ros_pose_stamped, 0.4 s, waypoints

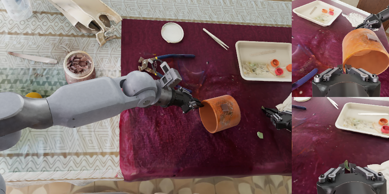R 443 -600 10, 64 21 -74, 31 -95 0, 13. L 452 -342 36, 2 -83 -56, -92 -24 31, 7. Camera 161 -6 886, 35 -15 -93, -4 -99 14
right_pose: {position: {x: 0.4431, y: -0.6004, z: 0.0099}, orientation: {x: -0.922, y: -0.145, z: -0.355, w: 0.057}}
right_gripper: {position: 0.0126}
left_pose: {position: {x: 0.4520, y: -0.3421, z: 0.0360}, orientation: {x: 0.739, y: -0.483, z: 0.269, w: 0.386}}
left_gripper: {position: 0.0072}

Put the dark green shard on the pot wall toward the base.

right_pose: {position: {x: 0.4418, y: -0.5885, z: 0.0477}, orientation: {x: -0.909, y: -0.125, z: -0.394, w: 0.056}}
right_gripper: {position: 0.0000}
left_pose: {position: {x: 0.4518, y: -0.3421, z: 0.0363}, orientation: {x: 0.739, y: -0.483, z: 0.268, w: 0.386}}
left_gripper: {position: 0.0040}
